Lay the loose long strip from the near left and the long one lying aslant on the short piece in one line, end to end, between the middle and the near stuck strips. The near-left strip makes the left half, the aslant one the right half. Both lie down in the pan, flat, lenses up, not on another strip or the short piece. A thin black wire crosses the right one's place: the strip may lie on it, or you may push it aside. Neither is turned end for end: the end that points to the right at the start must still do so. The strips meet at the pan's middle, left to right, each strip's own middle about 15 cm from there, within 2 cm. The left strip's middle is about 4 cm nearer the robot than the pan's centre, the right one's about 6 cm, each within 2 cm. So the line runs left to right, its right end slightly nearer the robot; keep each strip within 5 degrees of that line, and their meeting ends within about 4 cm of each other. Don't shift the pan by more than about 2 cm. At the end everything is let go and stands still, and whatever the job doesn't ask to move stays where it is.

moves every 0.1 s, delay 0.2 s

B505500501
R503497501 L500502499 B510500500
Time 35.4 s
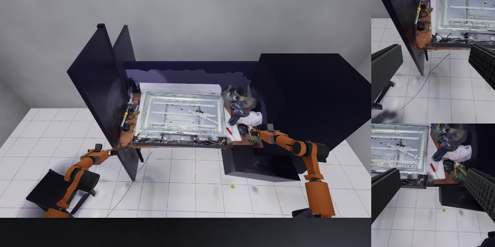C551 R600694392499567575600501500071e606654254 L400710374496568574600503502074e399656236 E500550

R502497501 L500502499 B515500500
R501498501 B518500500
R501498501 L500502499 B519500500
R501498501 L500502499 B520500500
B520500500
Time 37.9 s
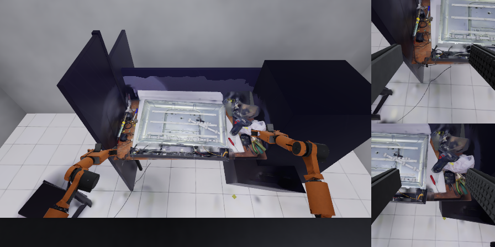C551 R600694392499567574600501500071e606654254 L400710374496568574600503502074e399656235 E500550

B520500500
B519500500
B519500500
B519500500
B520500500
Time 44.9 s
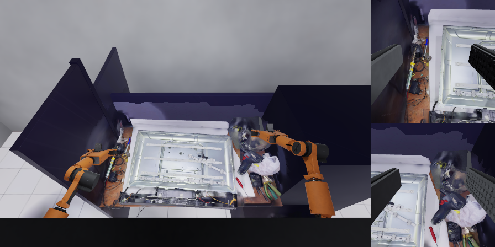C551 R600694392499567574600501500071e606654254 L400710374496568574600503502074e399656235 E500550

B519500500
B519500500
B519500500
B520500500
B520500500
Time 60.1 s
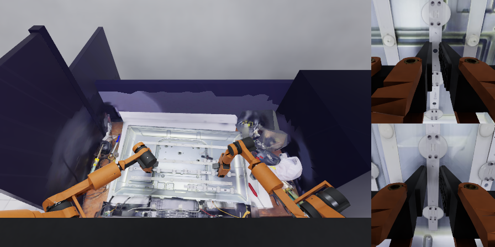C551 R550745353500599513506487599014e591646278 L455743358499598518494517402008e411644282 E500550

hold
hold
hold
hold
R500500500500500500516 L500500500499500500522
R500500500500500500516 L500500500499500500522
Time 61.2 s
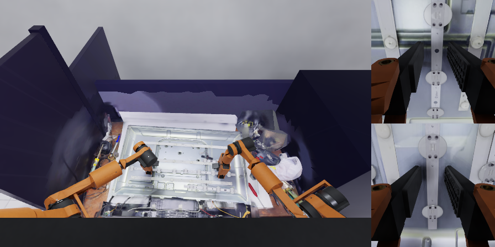C551 R550746354500599513506487599028e590646279 L455744359500599517494517402029e412644283 E500550

R500496500 L500496500
R500492499 L500492499
R500483497 L500484497
R500476496 L500476495
R501470496 L499470494
R501466495 L499467494
R501469496 L499469495
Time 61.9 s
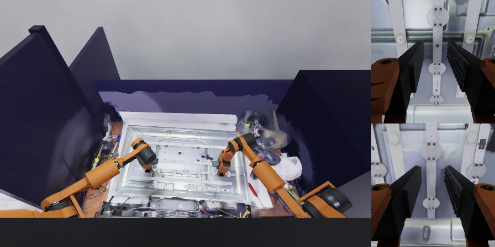C551 R549735353499599514506486599028e592646278 L455733358500598517493517402029e409644282 E500550

R501473496 L500473495
R501482497 L499482496
R501490498 L499490498
R500495499 L500496499
hold
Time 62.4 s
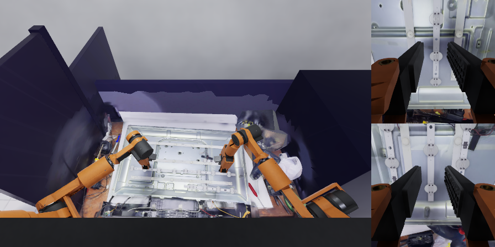C551 R549722351499599514506486599028e595647278 L455721356500598517493517402029e406644282 E500550

hold
hold
hold
hold
hold
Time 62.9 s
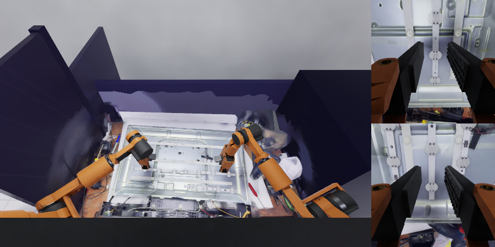C551 R549722351499599514506486599028e595647278 L455720355500599517493517402029e406644282 E500550

hold
hold
hold
hold
hold
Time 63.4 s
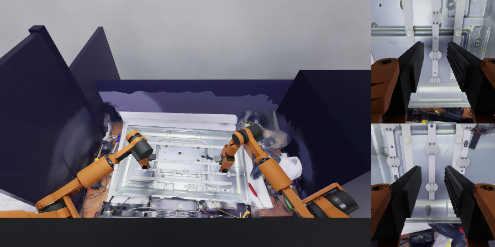C551 R549722351499599514506486599028e595647278 L455720355500599517493517402029e406644282 E500550

hold
hold
hold
hold
hold
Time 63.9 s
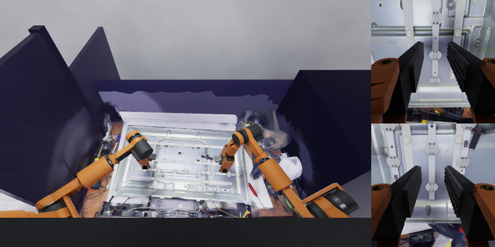C551 R549722351499599514506486599028e595647278 L455720355500599517493517402029e406644282 E500550

done
